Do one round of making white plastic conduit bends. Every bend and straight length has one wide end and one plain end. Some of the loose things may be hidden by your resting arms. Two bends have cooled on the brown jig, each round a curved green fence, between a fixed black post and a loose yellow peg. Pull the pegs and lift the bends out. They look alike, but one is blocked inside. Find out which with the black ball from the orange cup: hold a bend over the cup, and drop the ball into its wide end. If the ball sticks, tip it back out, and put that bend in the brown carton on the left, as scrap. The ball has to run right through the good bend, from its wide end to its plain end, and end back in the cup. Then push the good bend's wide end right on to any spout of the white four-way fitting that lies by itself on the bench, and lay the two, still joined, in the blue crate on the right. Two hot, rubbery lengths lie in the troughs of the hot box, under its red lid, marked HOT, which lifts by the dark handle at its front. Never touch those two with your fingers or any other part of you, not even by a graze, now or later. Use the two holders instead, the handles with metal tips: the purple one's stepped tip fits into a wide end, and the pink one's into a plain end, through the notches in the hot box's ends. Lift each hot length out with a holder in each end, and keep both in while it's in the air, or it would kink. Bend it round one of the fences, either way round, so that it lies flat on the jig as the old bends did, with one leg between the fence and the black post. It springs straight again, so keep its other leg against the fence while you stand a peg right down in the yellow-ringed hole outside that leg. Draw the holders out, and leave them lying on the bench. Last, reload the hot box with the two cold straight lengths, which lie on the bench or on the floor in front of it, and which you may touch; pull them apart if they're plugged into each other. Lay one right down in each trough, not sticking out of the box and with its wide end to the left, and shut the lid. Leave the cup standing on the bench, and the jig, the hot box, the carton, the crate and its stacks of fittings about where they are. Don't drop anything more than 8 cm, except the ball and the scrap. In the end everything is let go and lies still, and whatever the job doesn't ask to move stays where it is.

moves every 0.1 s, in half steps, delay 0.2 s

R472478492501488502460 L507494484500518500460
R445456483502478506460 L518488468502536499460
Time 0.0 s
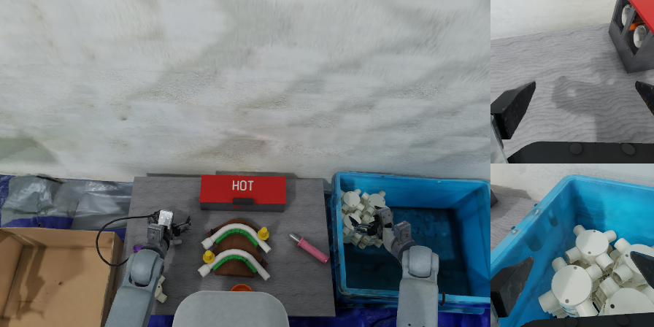C560 R606831394468556577592501538102e604777251 L446835393515559580598501481102e416790243

R421434476505466506460 L518482452502550499460
R405426469505460506472 L525480439500560500473
R395430467504456505484 L521478437500564500485e375420524
R388438464504452505493 L523482437500564500493e395422536
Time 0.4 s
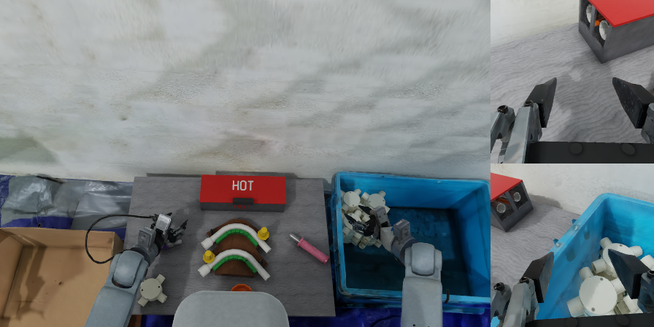C560 R594822390452553570584504555057e607774250 L451831386538557572588500453057e401783243

R383454464504448502500 L519484441501562502500
R382468462504448499500 L522482441502562499500
R379492462503446497500 L520482442502562499500
R379510462502444496500 L519482444500562500500
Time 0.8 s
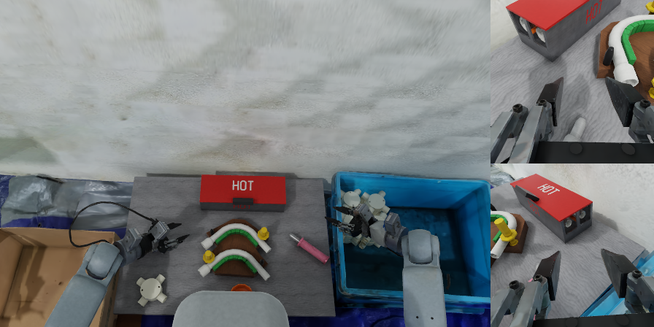C560 R571811382429549550559504580046e611770255 L458826372569556547556500417046e381769250

R383528464501448494500 L518482446500562500500
R384540465501450492500e492492576 L518480452502560499500
R409536474499460493500e499484565 L512486464502546499500
R437530479499470493500 L511490476500534500500
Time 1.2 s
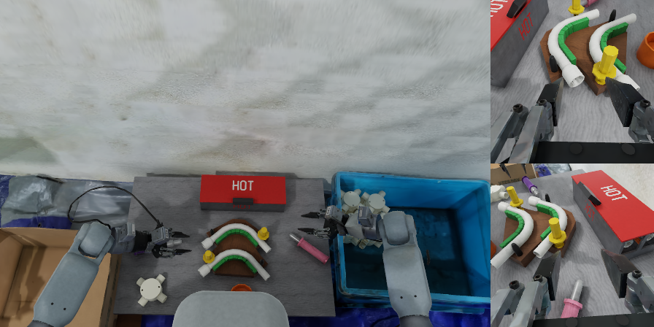C560 R546814373417552520524502597046e610770267 L464821358583555510512500401046e377764263

R470516491500486497500 L507496487500516500500e496486529
R489504496 Le490484513
Re507492502 L496504498
hold
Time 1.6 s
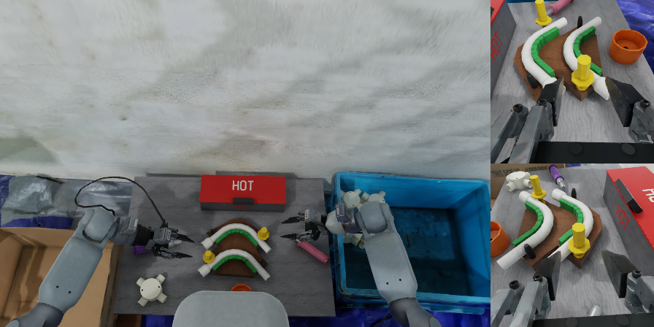C560 R535819370416555506507501600046e609769276 L466819354584554494493500400046e378764272

hold
hold
hold
R473516504 L523516497
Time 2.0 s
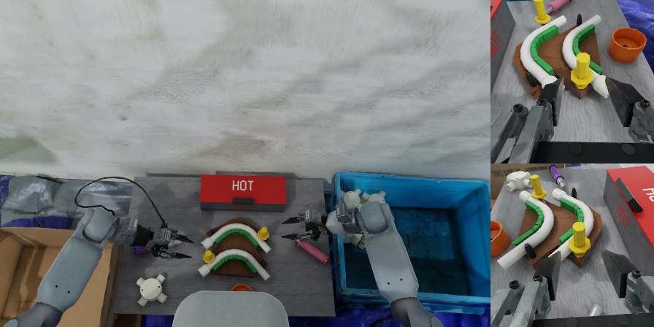C560 R535819369416554506507501600046e609769277 L466819354584554494493500400046e377763272

R447532507500498500500 L547532495
R430538503 L559538490
R437536505e485504525 L555536491e514512511
R451528504e495496522 L542530494e506504511
R465524498 L532522495
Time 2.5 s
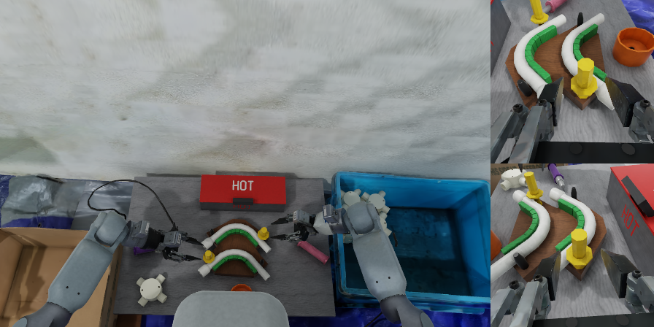C560 R525824371416554505507501600046e605771279 L474825353584554494493501400046e380766273

R482512500500498500460 L517512496500498500460
R492504499500498500460 L506504498500498500460
R500502500499500498467 L500502497498500501466
R499502498499500498483 L500500500498500501482
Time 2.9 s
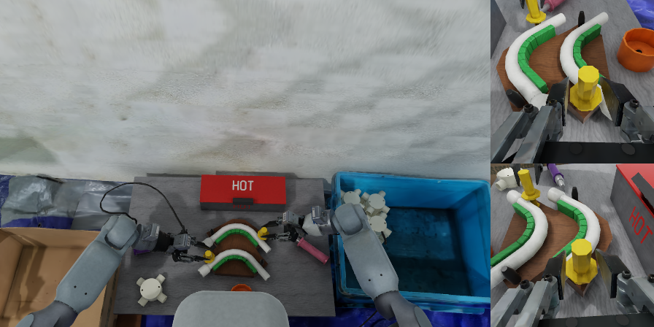C560 R520828371416554505506501600026e604772281 L480829353584554495493501400027e382767275

R499502498500500500483 L500500500500500500482
R499502498500500500483 L500500500500500500482
hold
hold
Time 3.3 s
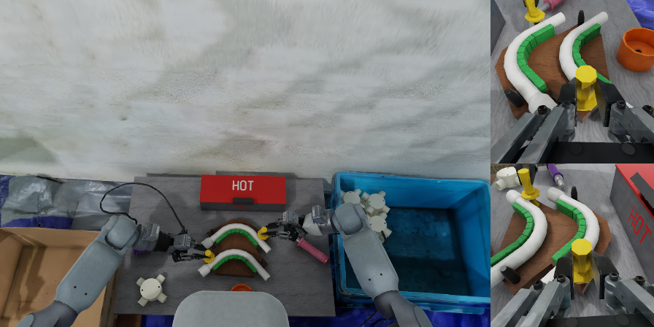C560 R520828371416555505506501600019e604771282 L480829353584554495493500400019e382767275

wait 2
R502480499 L500480500
R502460499 L500460500
R500444500 L500446500
R498440501 L502444499
R523446512509486482490e531452532 L482446525509508524490
R547452523517476463490e537430558 L461452547515516547490
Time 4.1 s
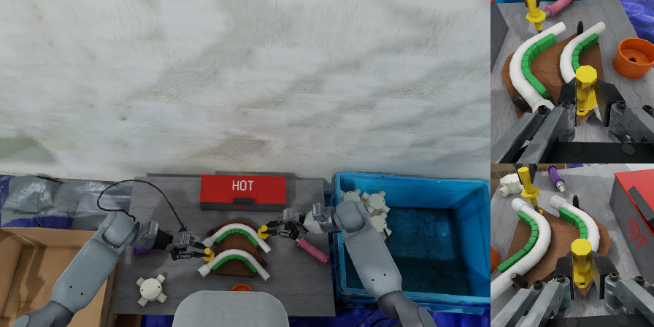C560 R519822371417555504506502600019e607769282 L479822352584554495494500400019e380764276

R563456533522470451490 L454448571521522555490e491432603
R561460530521468447490 L452460570522524559490e500424611
R561472533521468447490 L447486571523524564490
R562484535522466448490e511424561 L450506569521524563490
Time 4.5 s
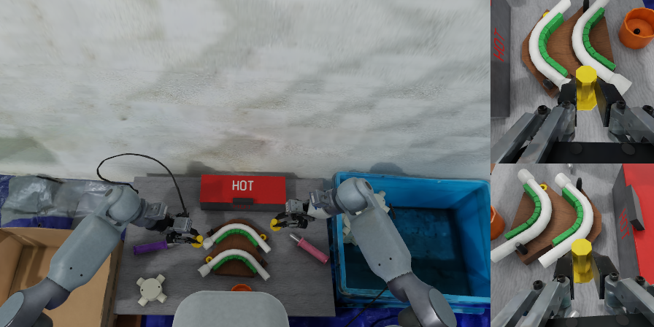C560 R530815374435576498488493599019e612757291 L470815362560580493482505402019e378756289

R561508530522466448490e507428553 L452538565518522563490
R568526530523466445490 L448560569519522562490e545448587
R563548526518466446490 L448584560516522561490e550454580
R556560527517466448490e485470538 L438596563518520563490
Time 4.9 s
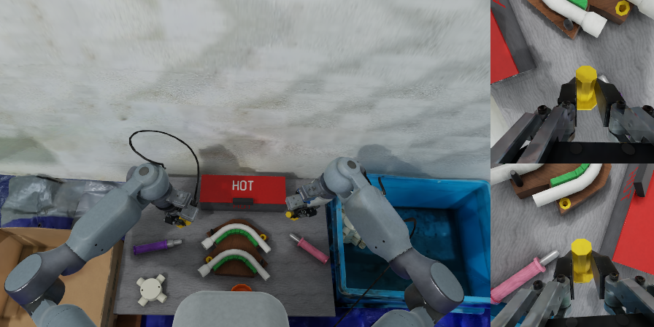C560 R544815381470595501461487591019e612745303 L459819377516599501463508408019e386747308

R556578524518468449490e484474534 L460594540510514544490
R567586525518468446490 L474588521506508526490e545500533
R542582510511476463490 L480564511503502513490e525492521
R517574505505488481490 L486540501499500506490
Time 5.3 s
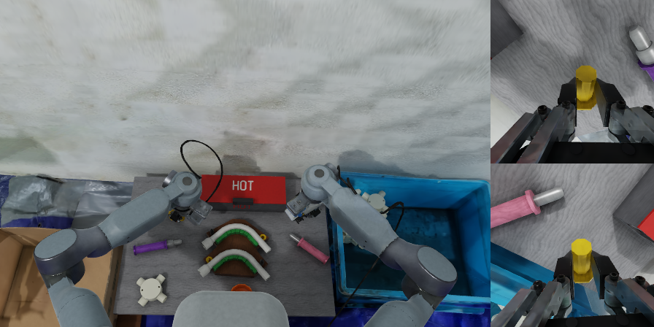C560 R558830387508599513438495578019e609741309 L451837387482598513450502414019e396743320

R511554501502496493490 L494516505501500502523
R503536497e492496509 L498506501500500500523
R503514500500500500522e498488510 L500504497498500501519e502486509
R504500505499500498522 L499502498498500501506e502486509
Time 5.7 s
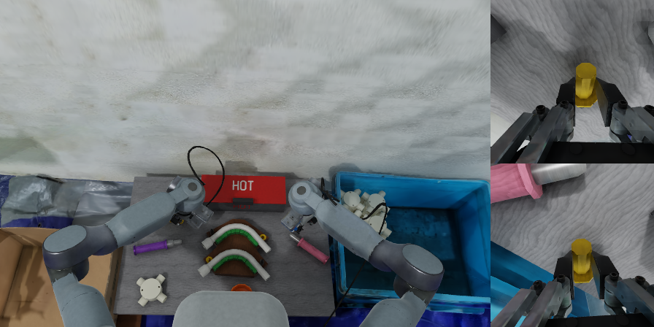C560 R562843388519596518431500572019e606744311 L449844388478597514449500414028e399743322

R503500503499500498519 L498498504
R500498503500500500506
hold
hold
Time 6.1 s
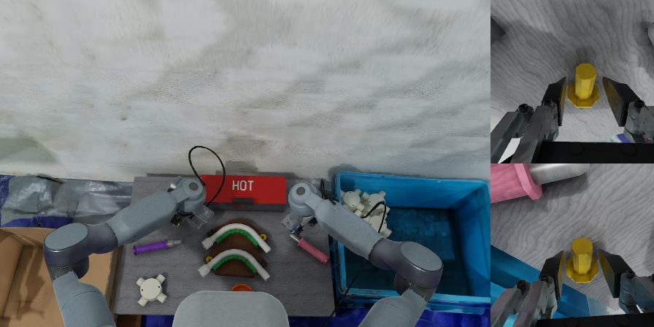C560 R562844388520596518431501572039e606743312 L449844388477597513449500414040e399742323

hold
hold
hold
hold
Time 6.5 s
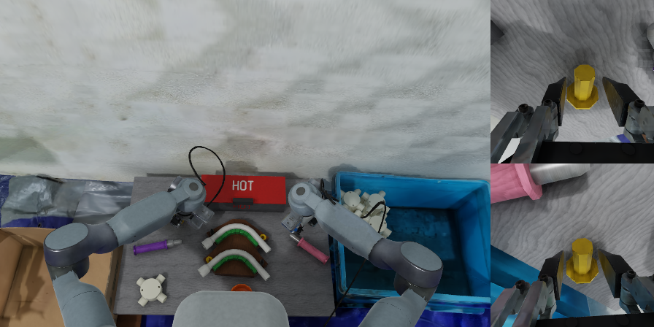C560 R562844388520596518431501572039e606743312 L449844388477597513449499414040e399741323

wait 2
L506470495
L514440491
L539430466498502491484
L559438439493502485484e476458502
L571450416489504480489e477460501
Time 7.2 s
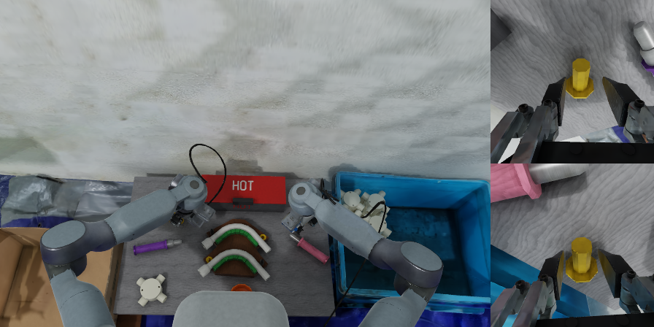C560 R562844388520596518431501572039e606742312 L451837386478597512449499414038e398738324

L573456415489506480500
L574468407488506479500
L578472403488504479500
L578482400487504477500e491492495
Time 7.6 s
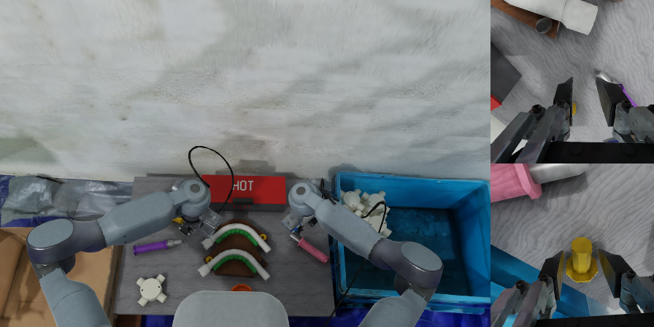C560 R562844388520596518431501572039e606742312 L465828370492600504448499415025e394733323

L580490399487504477500e493492498
L569500405488504482500
L576508400485506479500
L577516398485504479500
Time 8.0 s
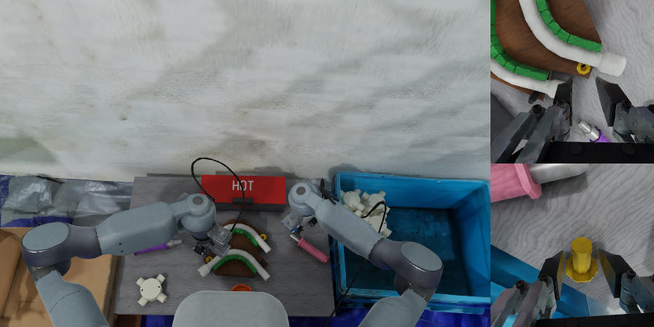C560 R562844388520596518431501572039e606742312 L481825350508600495446500416025e392734321

L575520402485504479500
L559518421489504483500e505530491
L542514440493502488500e504520492
L520508468496502495500
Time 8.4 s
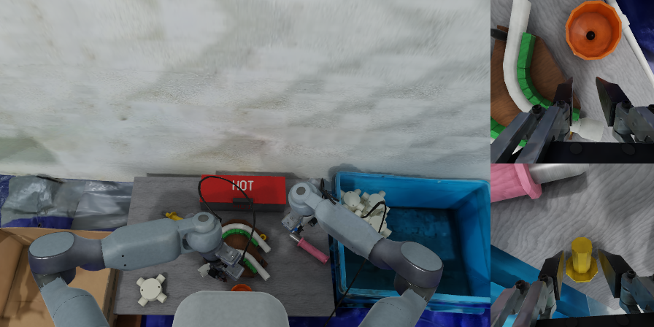C560 R562844388520596518431501572039e606742312 L496828331522596485444500417025e393741319

L505504483
L501500494
hold
hold
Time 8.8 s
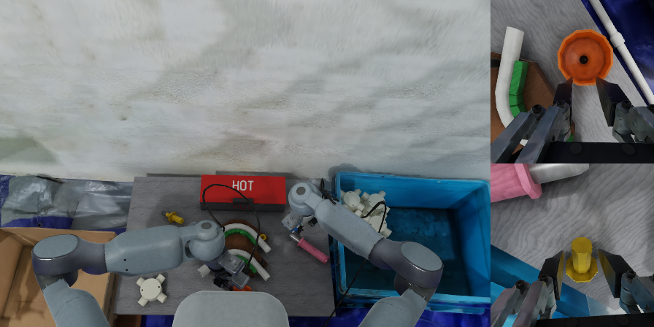C560 R562844388520596518431501572039e606742312 L500829326525595483443500418025e393743318

hold
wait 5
L508530494
L516560487
L520574481
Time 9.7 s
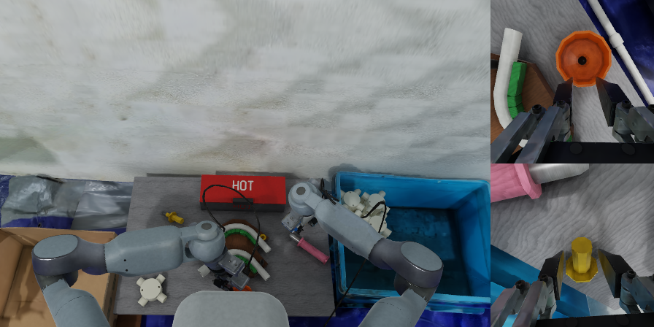C560 R562844388520596518431501572039e606742312 L501830325525595483443500418025e394744318

L519570482
L514556489
L509542492
L506522498500500500482
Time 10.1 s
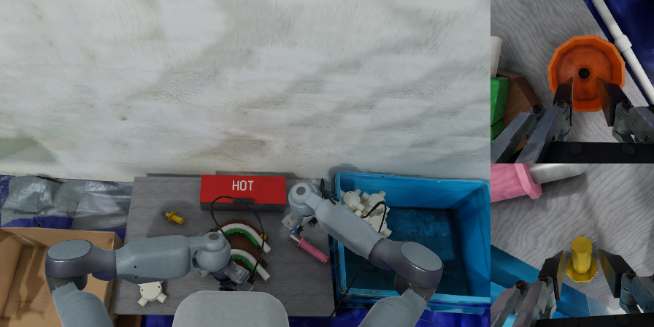C560 R562844388520596518431501572039e606742312 L504843322525595482443500418025e398750317

L503508500499500498482
L503502503502500499489
L501500504502500499495
L501500504502500499495
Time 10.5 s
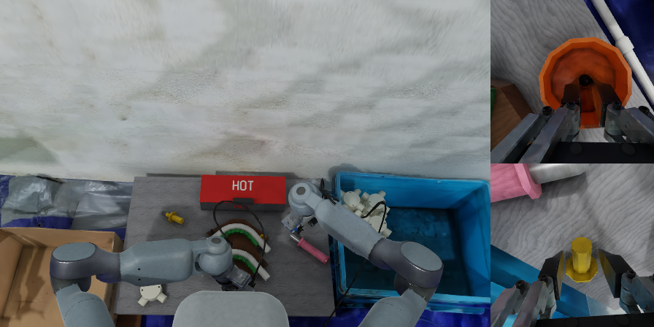C560 R562844388520596518431501572039e606742312 L505847321525595482443499418014e399752317

L500500503500500500495
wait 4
R492470494 L492472506
R486440489 L484442513
R446440482495500509505 L481418515500498497490
R414458470488500517505 L480412511502496496490
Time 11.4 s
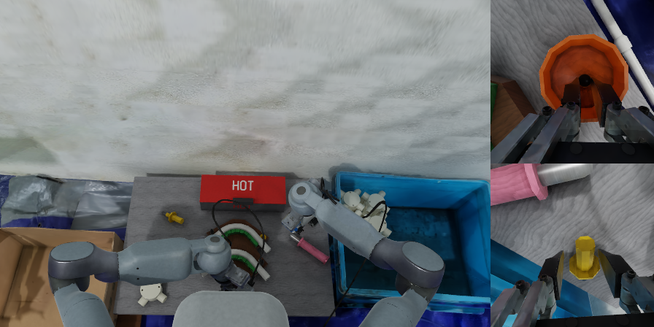C560 R562841387520596517431502572039e606741312 L504844322525595482443499418014e398751317

R392474462486498521500e482484525 L468398502501486494490
R383480458485498523500e477484529 L459384494500478490490
R388482454484498521500 L455380493500476487490
R387484450481500521500 L457378491500478487490
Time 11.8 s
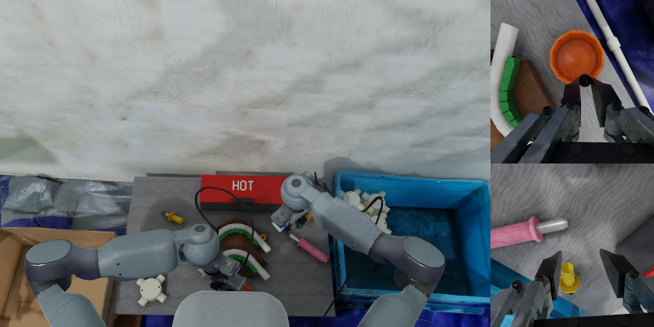C560 R544833380507599508431500573044e605739315 L497826324529594483450500413013e388742313

R387484447481500521500 L458380493501478489490
R387488447482500522500e469494525 L457382494500478490490
R390490445481502521500e467492527 L459412500502484496490
R399492448481502518500 L470436498502488496490
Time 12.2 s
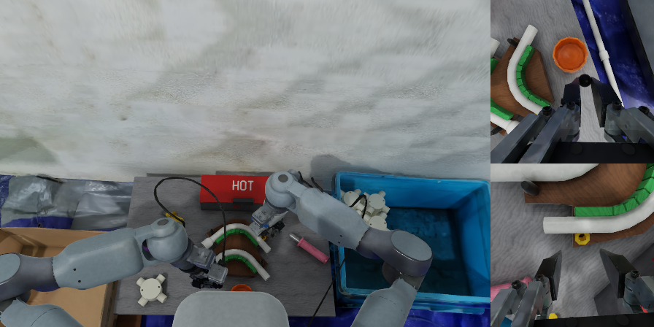C560 R521829369491599494431499573044e598740320 L488801322540591487467501406013e372728302

R393496445480502519500 L485468494502494499490
R392498443480502519500 L496490498
R392498441480502519500e458512518 L499498496
R395498441480504519500e460510517 L502498496
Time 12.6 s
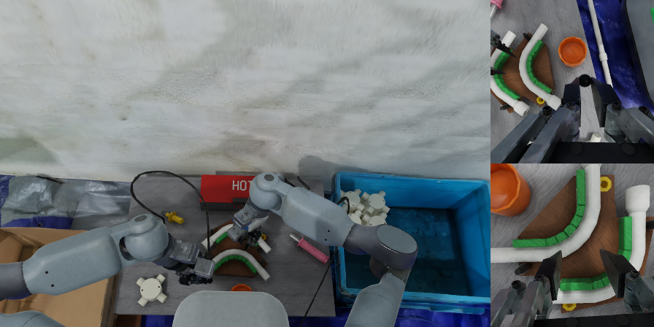C560 R499827357477595479432500574044e591742324 L483790322543590491475502403013e366715295

R425502455484502513500 L502500496
R443502464488502510500 L501500494
R470502483494502505500 L502500496
R489502496e494496505 Le500486500
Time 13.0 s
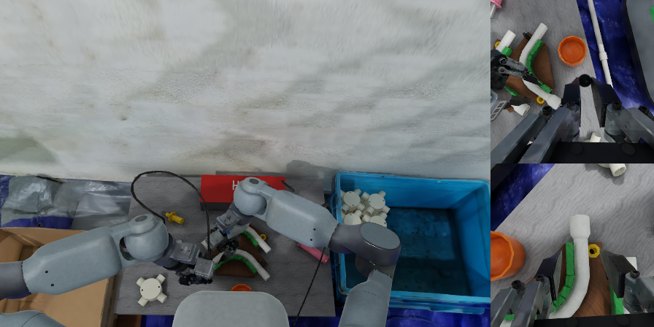C560 R480826346465588468434501575044e584745326 L482790322543590491474502403013e366714295

Re498492504 Le499486498
hold
hold
hold
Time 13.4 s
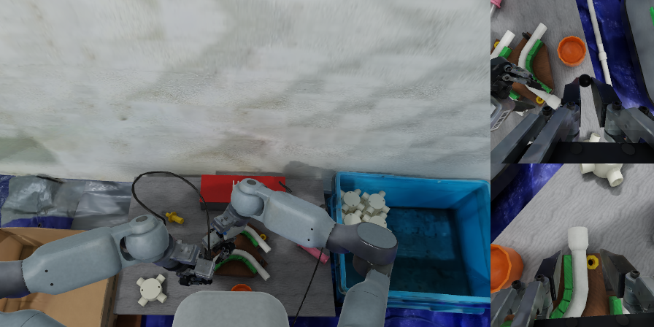C560 R478826345463587467434501575044e583745326 L482790322543590491474502403013e366713295

hold
hold
hold
hold
hold
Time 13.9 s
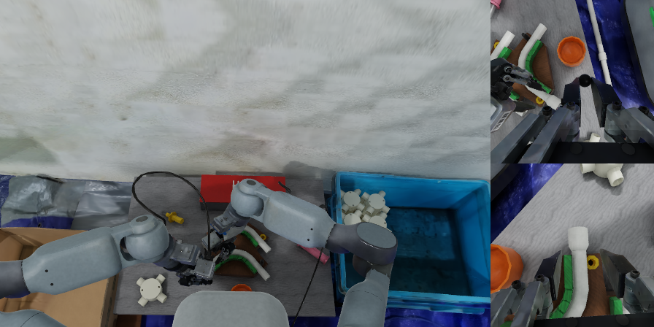C560 R478826345463587467434501575044e583746326 L483790322543590491474502403013e366713295

R490524490
R479548481
R479558474
R481554477
R486542483
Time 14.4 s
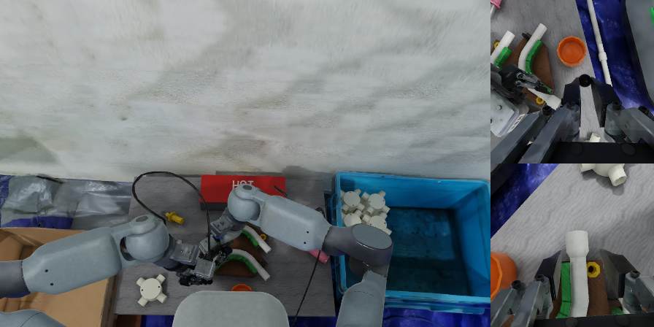C560 R475832343463587467434501575044e581748326 L483790322543590491474502403013e366713295

R487534484
R494518492498500501460e493500504
R499506496498500501460e497494505
R504502502502500499468
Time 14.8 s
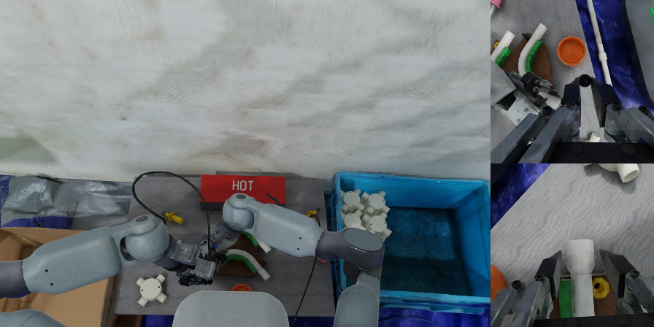C560 R472839340463587466434501575038e578752325 L483790322543590491474502403013e366713295

R503500500500500500471
R503500500500500500471
R503500500500500500470
hold
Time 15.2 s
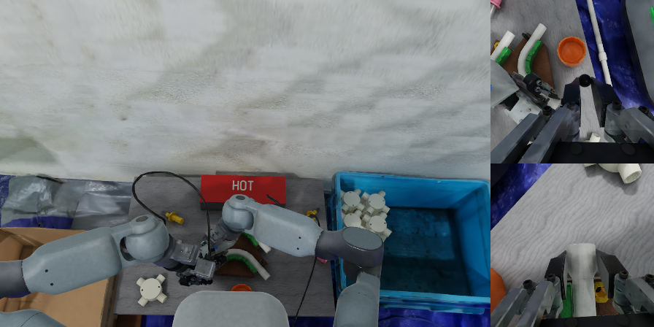C560 R472840340463587466434501575031e578751326 L483790322543590491474502403013e366713295

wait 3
R501480502
R500458500
R498442501
R498438501
R502420532507516518490 L501472514498496494490e495476494
R508402558513532535490 L504446527497490490490e494470489
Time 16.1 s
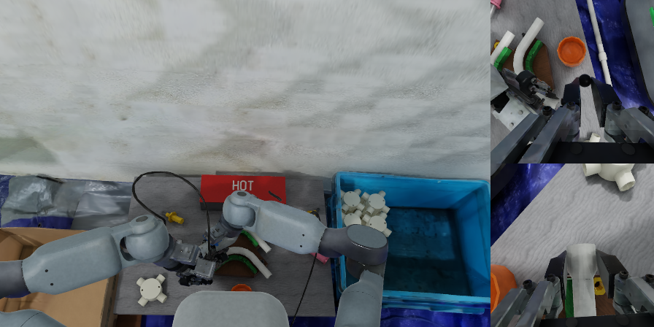C560 R472832340464587466434502576031e581748325 L483790322543590491474502403013e366712295

R525392572517542543490 L501422556498484488490
R524386561518542547490 L507404559494482487490
R533386553518542550490 L512394562497482484490
R542388546517542553490 L517392556499486483490
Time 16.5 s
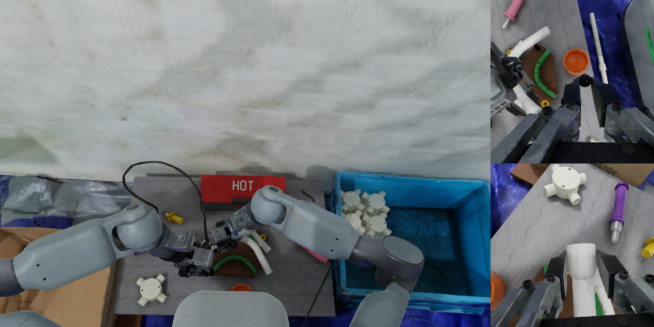C560 R476813353437577487457480588031e599746315 L485778326550586490480500402013e365708294

R554400531517542553490 L532442552501486489490
R561410518519542552490 L547492552506484495490
R562432488520544550490e564492360 L530548550503480503490
R562448465520544550490e549486367 L510580556499476508490
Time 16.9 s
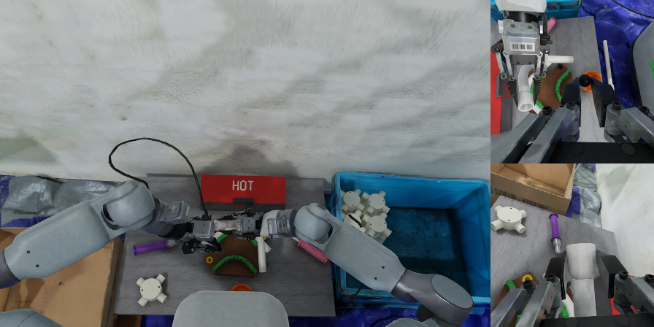C560 R486790363414547521499458591031e619746291 L491762337560580496491501400013e366705295

R551488423521538545490 L499574547495480509490
R540516400525538537490 L498554535495486507490
R517548416511522522490 L496526524498492504490
R502562449499508508490 L495512507e505474503
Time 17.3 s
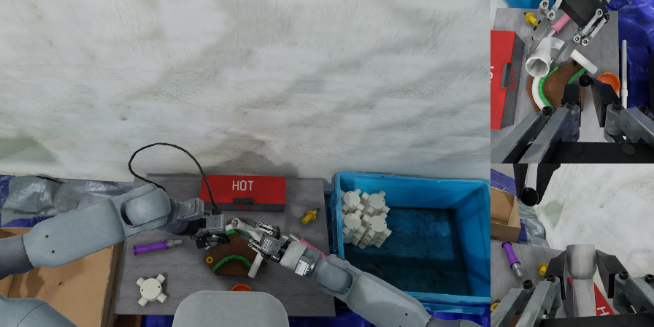C560 R499781357417508554543447573031e629743267 L494774346557582503505501400013e371701303

R504534489 L495504504e503474500
R499512496 L495502507
L498502504
hold
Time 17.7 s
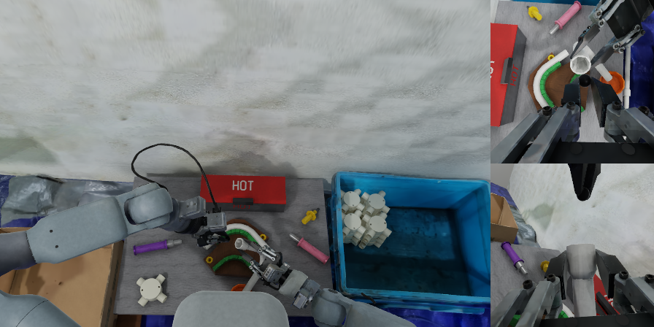C560 R500789348420502560551448569031e628746260 L494777348556583504507500400013e372698304

hold
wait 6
L511516501
L521532501
L526542497
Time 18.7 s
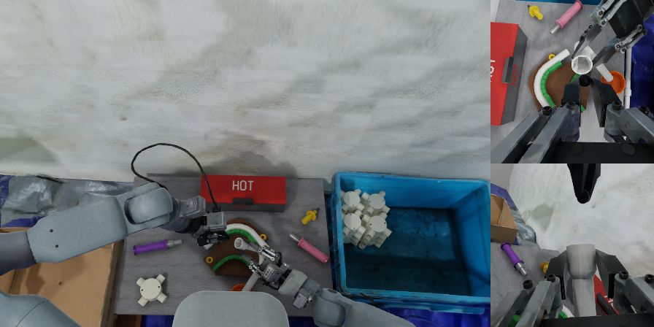C560 R500789348420501560551448569031e628746260 L494778349556583504507500400013e373698305

L526542497e527484530
L522532498e526472525
L511524501
L507512502
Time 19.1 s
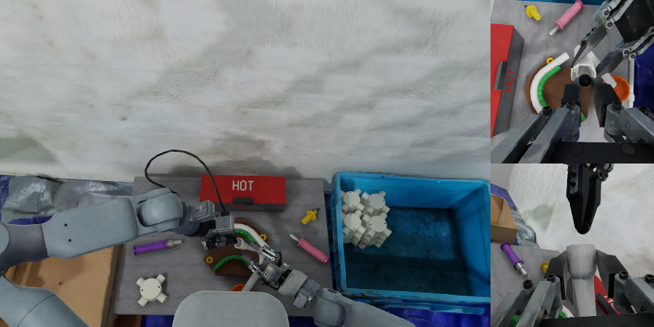C560 R500789348420501560551448569031e628746260 L500785349556583504507500400013e377698310

L503504497e504492502
L500502497499500498514e502490499
L500500500502500499511
L500500500502500499508
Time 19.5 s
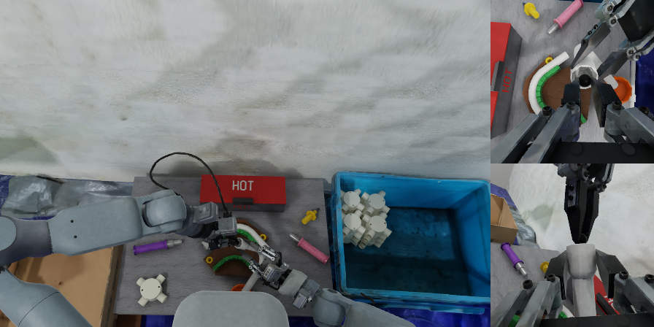C560 R500789348420501560551448569031e628746260 L501787349556583504507500400014e379696312

hold
hold
hold
hold
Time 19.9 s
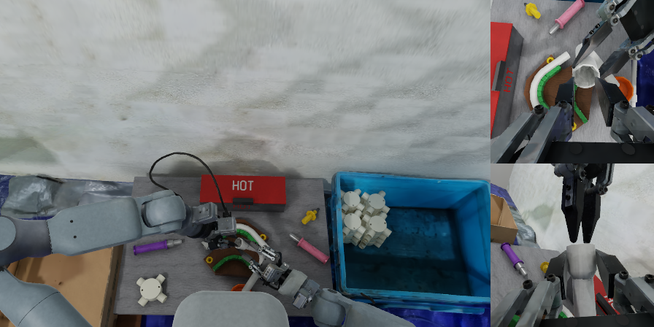C560 R500789348420501560551448569031e628746260 L500787349556583505508500400023e379695312

hold
hold
hold
hold
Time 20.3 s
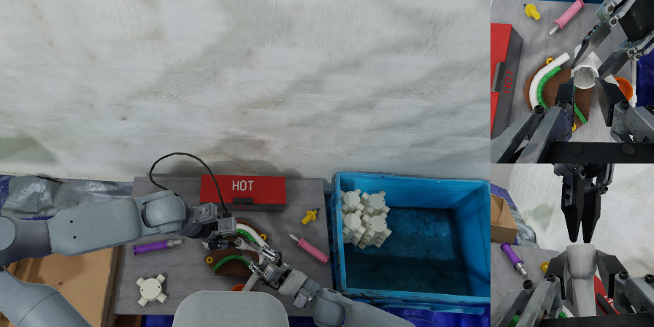C560 R500789348420501560551448569031e628746260 L501787349556583505507500400023e378695312

L484476500500500500540
L469452497500500500540
L463442502501500502540
L466442502501500502540e483452460
L480464504502500499536e494460477
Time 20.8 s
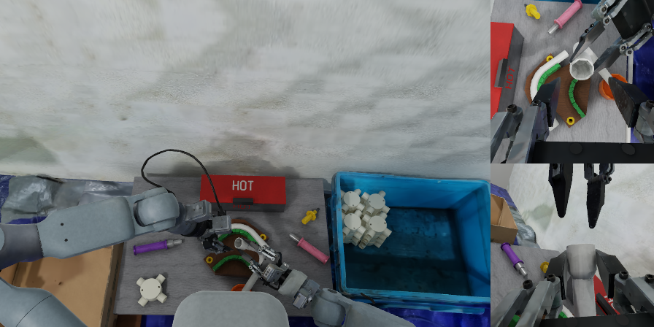C560 R500789348420501560551448569031e628746260 L496782348556583504507500400058e376693308

L493488504503500500523
L499502498498500501510
hold
hold
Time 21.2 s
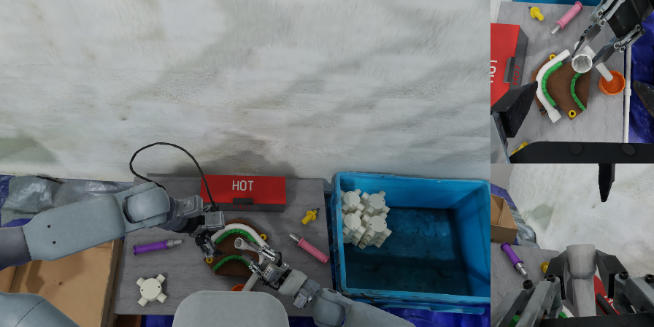C560 R500789348420501560551448569031e628746260 L493776348556583504507500400099e374687303

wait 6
R500482510492502499490
R502466522480504498490
R506496529462510492490
R507538528446514487490
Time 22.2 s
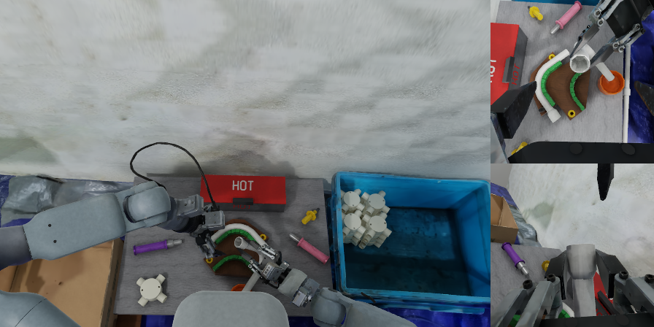C560 R500788350421505561552452571031e628745261 L493776348556583504507500400100e374687304

R511562491446514487490
R515566462450514489490
R515572436453512489490
R513568427458510490490
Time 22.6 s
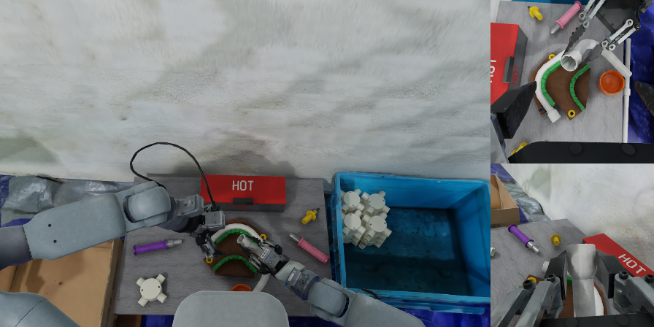C560 R503797352429535562557476579031e630742262 L493776348556583504507500400100e374687304

R512568420462510492490
R511566419462510492490
R509568416462508492490
R507566420464508493490e495518481
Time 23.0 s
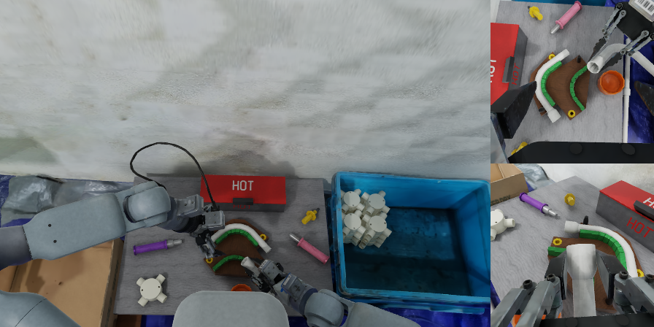C560 R506811338438557554563496578031e631741260 L493776348556583504507500400100e374687304

R504566417454512491490e487532487
R504562419450514489490
R497538446447514489490
R498528468440516487490
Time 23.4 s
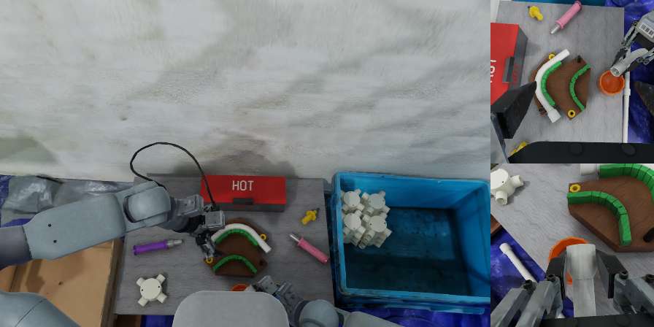C560 R508825321446575537570515570031e629744259 L493776348556583504507500400100e374687304

R496514501444518489490e476502635
R503518510442516486490
R507512515439514482490e466454664
R508506519441514481490e460440659
